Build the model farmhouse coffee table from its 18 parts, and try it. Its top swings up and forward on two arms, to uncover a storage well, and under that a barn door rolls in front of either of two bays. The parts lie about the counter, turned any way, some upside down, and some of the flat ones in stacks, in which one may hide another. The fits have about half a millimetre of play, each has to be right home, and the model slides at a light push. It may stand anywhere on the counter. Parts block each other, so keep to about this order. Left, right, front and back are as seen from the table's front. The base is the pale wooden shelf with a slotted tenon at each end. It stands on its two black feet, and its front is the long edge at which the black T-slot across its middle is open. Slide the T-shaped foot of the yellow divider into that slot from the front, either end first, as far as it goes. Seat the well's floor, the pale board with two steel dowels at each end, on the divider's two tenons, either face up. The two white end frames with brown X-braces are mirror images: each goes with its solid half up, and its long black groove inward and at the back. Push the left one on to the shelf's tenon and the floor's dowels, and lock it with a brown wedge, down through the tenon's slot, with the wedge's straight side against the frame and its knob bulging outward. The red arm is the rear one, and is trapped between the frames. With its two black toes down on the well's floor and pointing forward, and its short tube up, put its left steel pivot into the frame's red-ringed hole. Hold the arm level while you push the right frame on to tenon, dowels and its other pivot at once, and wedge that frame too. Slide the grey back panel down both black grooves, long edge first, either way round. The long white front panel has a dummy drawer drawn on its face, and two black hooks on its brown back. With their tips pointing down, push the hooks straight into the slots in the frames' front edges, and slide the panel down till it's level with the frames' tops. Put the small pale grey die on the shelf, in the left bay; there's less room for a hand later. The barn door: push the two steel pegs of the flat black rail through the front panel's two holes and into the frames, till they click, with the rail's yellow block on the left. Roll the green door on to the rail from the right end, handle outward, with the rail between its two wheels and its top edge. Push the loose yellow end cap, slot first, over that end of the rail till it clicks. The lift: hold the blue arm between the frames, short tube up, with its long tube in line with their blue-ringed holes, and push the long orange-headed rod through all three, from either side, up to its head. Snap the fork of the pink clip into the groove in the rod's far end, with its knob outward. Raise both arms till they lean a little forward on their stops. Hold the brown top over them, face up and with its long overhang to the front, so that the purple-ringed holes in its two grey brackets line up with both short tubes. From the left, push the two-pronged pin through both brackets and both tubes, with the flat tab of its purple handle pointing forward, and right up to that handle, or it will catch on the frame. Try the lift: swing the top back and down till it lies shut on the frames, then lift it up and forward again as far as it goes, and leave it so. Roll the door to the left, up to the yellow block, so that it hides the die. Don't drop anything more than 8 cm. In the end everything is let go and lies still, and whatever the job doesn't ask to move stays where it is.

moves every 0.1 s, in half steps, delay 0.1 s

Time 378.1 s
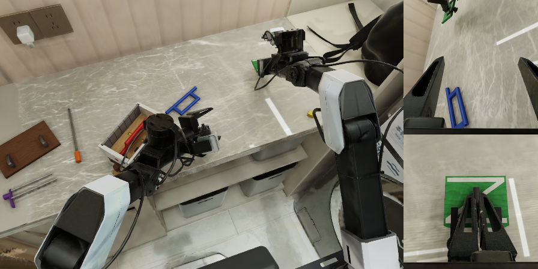C559 R547656410481562577597500523006 L505646345571526565528575440079

R497494501
R497494501
R497494501
R497496501
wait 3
R490498486492506512495 L496498501
R482498473483512526495 L491494501500498500500
R475494462482514528495 L494496500
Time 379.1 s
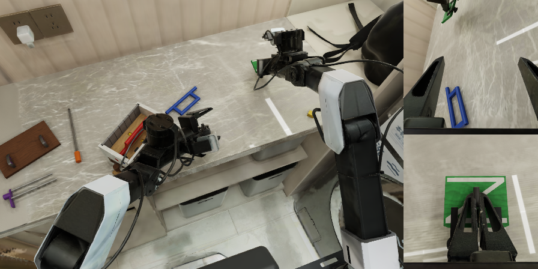C559 R545656408480564574598510518006 L505646346570527566528575440079

R472488457484514529495 L498496499
R467490447482514528495
R468492445483514526495
R463490439482514528495
R460490436482514528495
